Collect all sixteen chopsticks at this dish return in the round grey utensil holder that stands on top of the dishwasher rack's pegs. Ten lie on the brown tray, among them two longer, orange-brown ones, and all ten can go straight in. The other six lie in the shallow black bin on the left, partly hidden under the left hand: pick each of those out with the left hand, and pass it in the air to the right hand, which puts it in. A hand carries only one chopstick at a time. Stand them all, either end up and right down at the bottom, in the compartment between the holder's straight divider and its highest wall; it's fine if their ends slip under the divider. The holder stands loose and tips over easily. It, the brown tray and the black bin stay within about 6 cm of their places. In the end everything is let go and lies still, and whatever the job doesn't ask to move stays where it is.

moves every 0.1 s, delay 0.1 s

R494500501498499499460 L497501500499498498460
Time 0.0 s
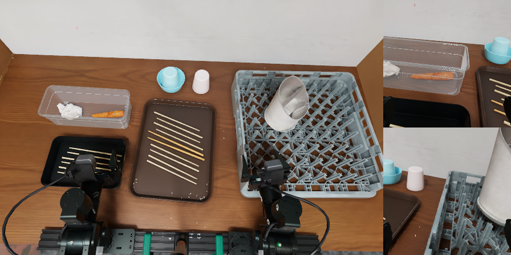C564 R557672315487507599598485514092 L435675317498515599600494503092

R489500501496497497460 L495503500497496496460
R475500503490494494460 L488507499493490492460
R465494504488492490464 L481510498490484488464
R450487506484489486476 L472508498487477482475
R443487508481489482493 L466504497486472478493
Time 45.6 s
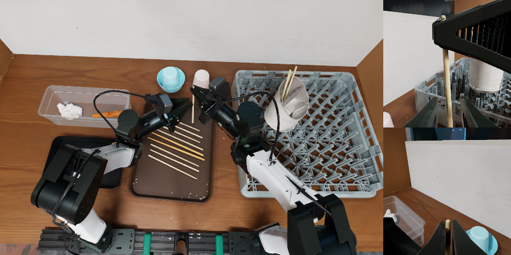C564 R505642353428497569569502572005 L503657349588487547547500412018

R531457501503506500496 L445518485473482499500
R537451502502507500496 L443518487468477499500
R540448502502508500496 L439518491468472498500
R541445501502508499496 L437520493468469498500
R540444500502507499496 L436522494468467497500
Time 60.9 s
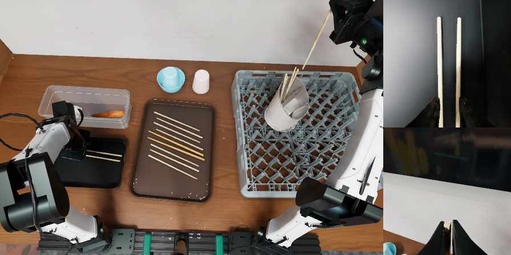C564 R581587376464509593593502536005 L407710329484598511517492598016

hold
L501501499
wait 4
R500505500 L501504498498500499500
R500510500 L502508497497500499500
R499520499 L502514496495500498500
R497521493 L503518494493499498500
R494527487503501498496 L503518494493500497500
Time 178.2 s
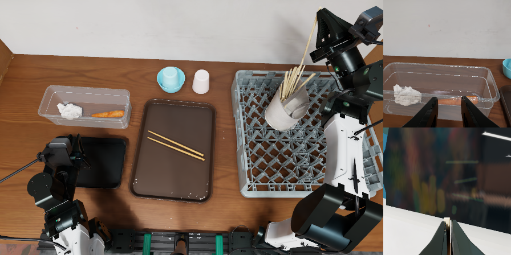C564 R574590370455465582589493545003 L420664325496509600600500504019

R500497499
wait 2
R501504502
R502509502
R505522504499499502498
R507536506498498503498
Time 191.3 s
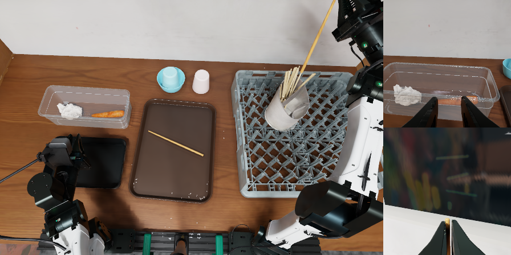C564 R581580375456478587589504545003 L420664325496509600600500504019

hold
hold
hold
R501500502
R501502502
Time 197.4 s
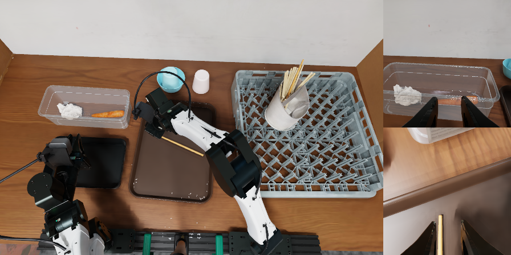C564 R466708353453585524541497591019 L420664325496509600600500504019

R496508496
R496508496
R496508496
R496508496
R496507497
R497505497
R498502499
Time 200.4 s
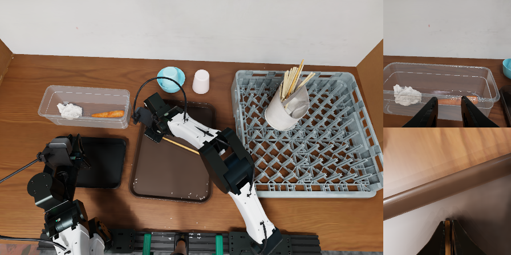C564 R465716351455587519541501591004 L420664325496509600600500504019

R504507499
R504507499
R504507499
R503501499
R503496500500500500497
R501479502503500502497
R499464504506500504497
R502439506510501508497
R506414509514502511497
R516392513517504516497
R525376518520506519497
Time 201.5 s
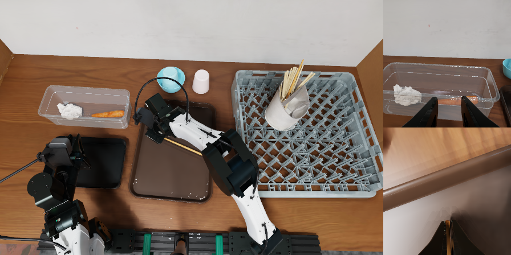C564 R467711350454586522542499591003 L420664325496509600600500504019

R536376518520507520497
R539384513519506519497
R539391507517505519497
R538393504517504519497
R538391503517504519497
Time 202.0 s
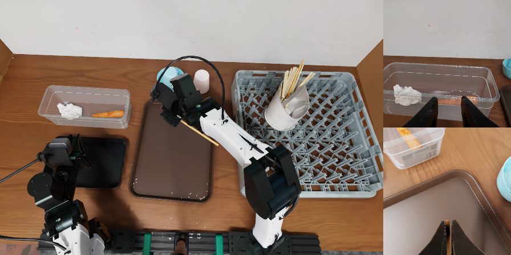C564 R482677358445571544553489584003 L420664325496509600600500504019

R539390501517504519497
R539390499517504519497
R540390497518504520497
R539386496519504520497
R539380495520504520497
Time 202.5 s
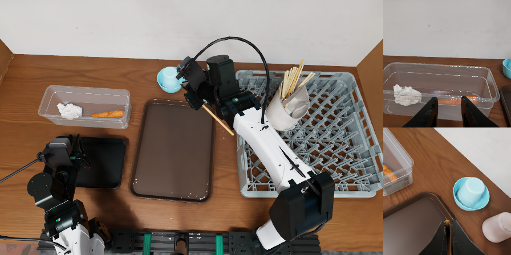C564 R499651363440554560564487576003 L420664325496509600600500504019

R539375493521503520497
R540375490521503519497
R541378487521503519497
R540382484520503518497
R542385481520503517497
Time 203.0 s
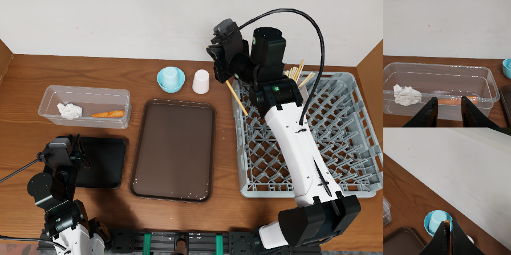C564 R517619371440530574575488565003 L420664325496509600600500504019

R544385480521503517497
R550396481521503517497
R555408483520503517497
R561428486517502516497
R564441488515501516497
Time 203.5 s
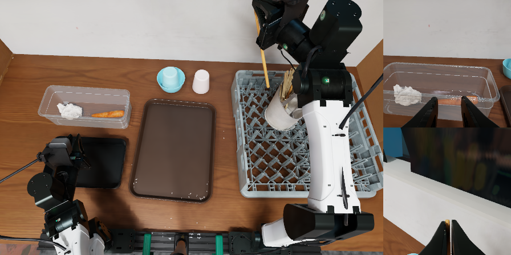C564 R540586374447499585584489552003 L420664325496509600600500504019

R565454486514500515497
R564462484513499514497
R553473483509498512497
R543484487505498511497
R526488488503497508497
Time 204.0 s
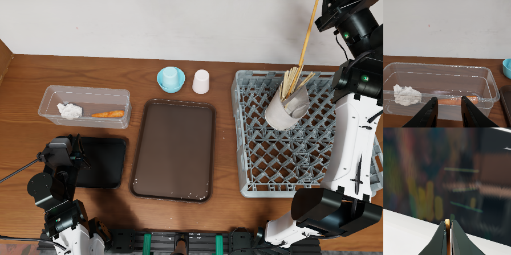C564 R572574376457473586590493543003 L420664325496509600600500504019

R515487485503497506497
R503483482503497503497
R496482481503497501497
R493481481503497499497
R493481481504498498497
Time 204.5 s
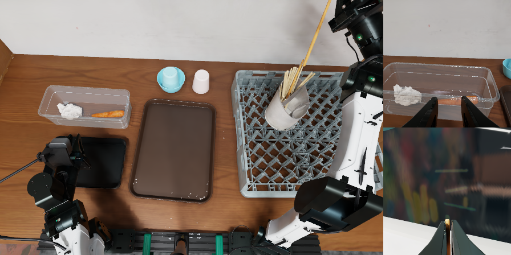C564 R579575378459470586590501544003 L420664325496509600600500504019

R493481481504498498497
R494480480504498498497
R493480481504499498497
R493480482505499498497
R492481484505500498497
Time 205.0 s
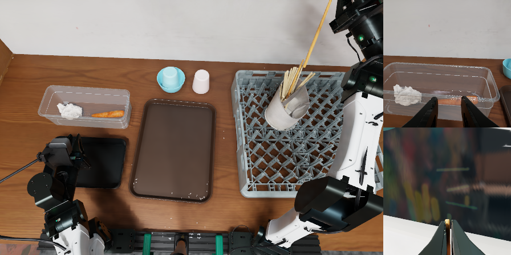C564 R579575377458470586589501545003 L420664325496509600600500504019

R494485487504500498497
R497492493
hold
R501502503
R501502503
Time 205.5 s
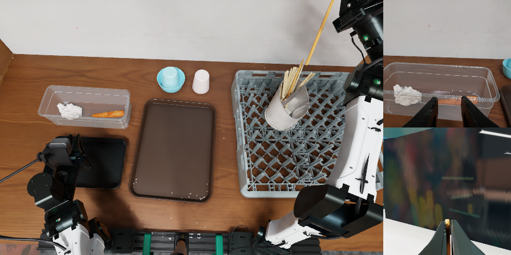C564 R577570373457468584589498545003 L420664325496509600600500504019

R502502503
R501502503
R501502503
R502502503
R502502503
R501502503
R501502502
R501506502
R501510502
R502525503498499501497
R502539504497498502497
R501551502496497502497
R499554496496496502497
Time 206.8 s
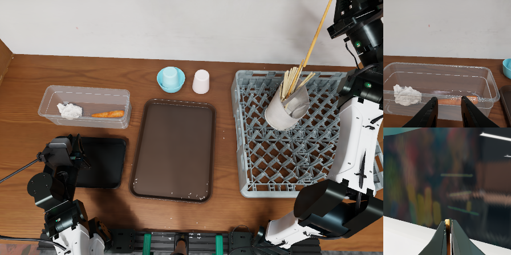C564 R578578375456466583589496545003 L420664325496509600600500504019

R497556493496495502497
R496557492496494502497
R497558492496495503497
R499558492495496503497
R502557493494497503497
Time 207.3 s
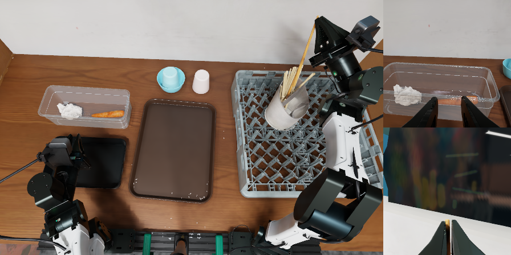C564 R578600373452465581587494549003 L420664325496509600600500504019

R504557493494497503497
R505556495494498503497
R506558498492498504497
R505553499492498504497
R505547499493498503497
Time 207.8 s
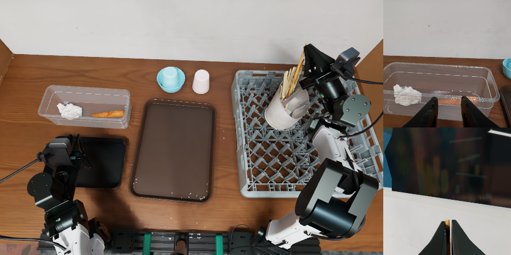C564 R579617369451465580586494550003 L420664325496509600600500504019

R504538499493499503497
R503533499493499503497
R501523499494499503514
R501519500495499502513
R501515500495499502510
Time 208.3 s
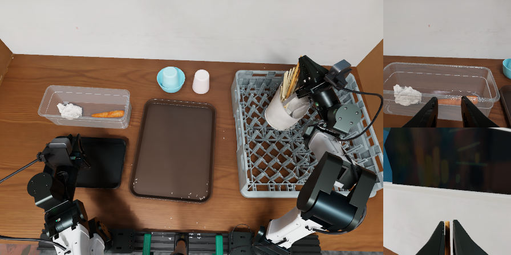C564 R580626369451466580586495550010 L420664325496509600600500504019

R501514500495499503500
R501509499495499503500
R502504499495499503500
R503490497496499503500
R503475494497499502500
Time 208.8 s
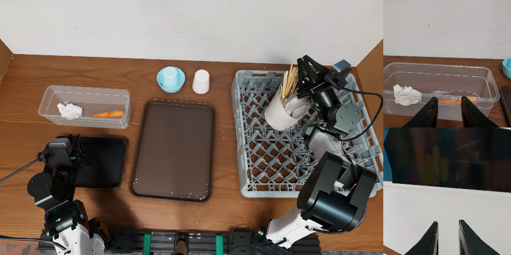C564 R580627369451468581586497550015 L420664325496509600600500504019

R504456487494501498540
R503441479491502494540
R501445470487504487540
R500459467483505481525
R500473467480505476513
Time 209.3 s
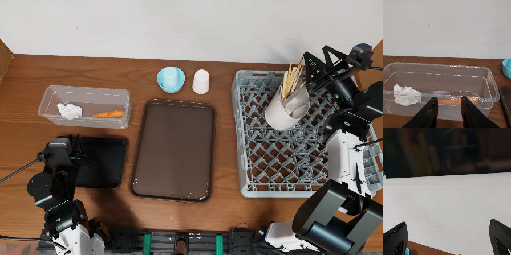C564 R585617367456491590588516544072 L420664325496509600600500504019

R502477470481504472500
R504476474483504470500
R509478479484504470500
R515490488485505473500
R518499494485504477500
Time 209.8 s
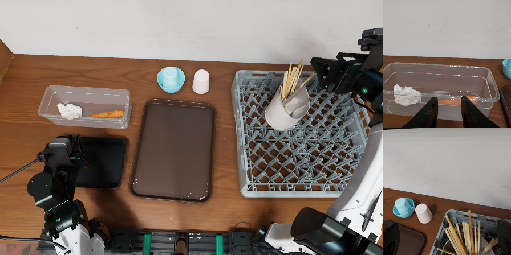C564 R584609353464537586593514533079 L420664325496509600600500504019

R514503498489503483500
R510502500493502487500
R506503500496501492500
R501502500498500495500
R498504500
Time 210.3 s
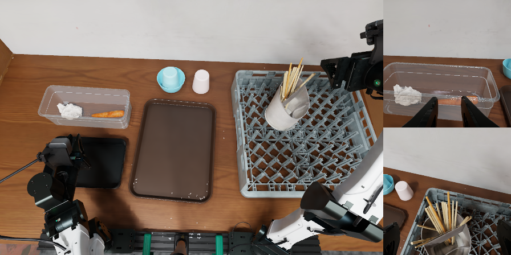C564 R590608351476553581596502527079 L420664325496509600600500504019

R497504500
R496504500
R495504500
R496503500
R498503500
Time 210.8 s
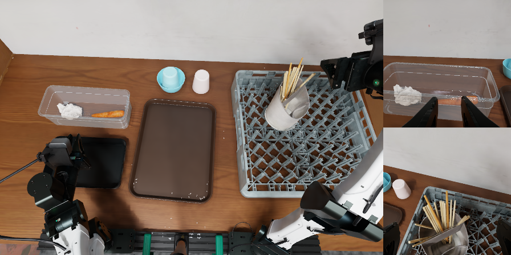C564 R590609351477554581596500528079 L420664325496509600600500504019

R499503500
hold
R500502500
hold
hold
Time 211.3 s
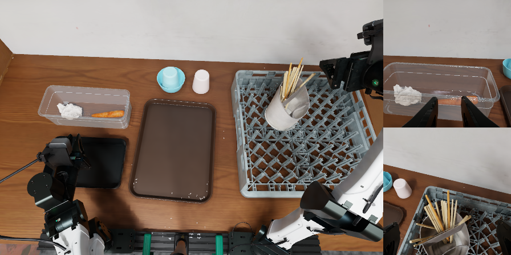C564 R589609351476554581596500528079 L420664325496509600600500504019

hold
hold
hold
hold
hold
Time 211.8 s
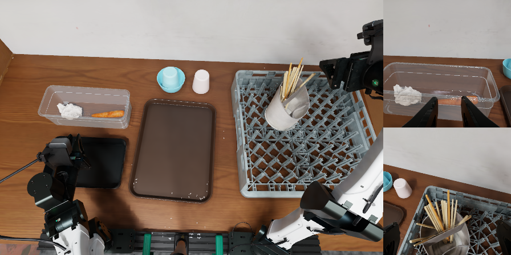C564 R589609351476554581596500528079 L420664325496509600600500504019

hold
hold
hold
hold
hold
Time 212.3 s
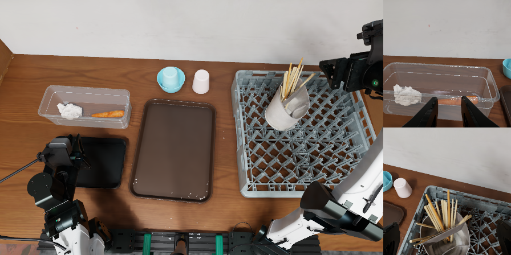C564 R589609351476554580596501528079 L420664325496509600600500504019

done
